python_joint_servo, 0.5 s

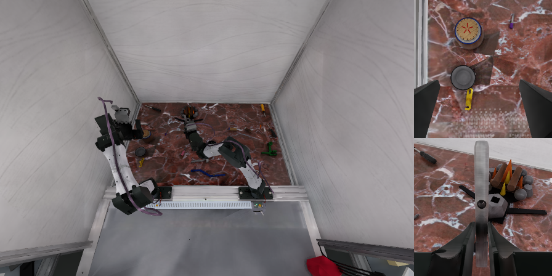R joints 56 128 72 56 36 -1, 408 122 125, 94 35 0, 35 -94 2, 14. L joints 29 61 72 -53 22 19, 265 395 275, 78 0 -62, 0 -100 1, 89. Camera -178 4 964, 51 -1 -86, 0 -100 1
right.servo_j([0.971, 2.234, 1.254, 0.979, 0.624, -0.025])
right.gripper.move(0.014)
left.servo_j([0.498, 1.073, 1.258, -0.927, 0.391, 0.327])
left.gripper.move(0.089)

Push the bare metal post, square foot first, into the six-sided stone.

right.servo_j([0.972, 2.227, 1.251, 1.024, 0.623, -0.025])
right.gripper.move(0.000)
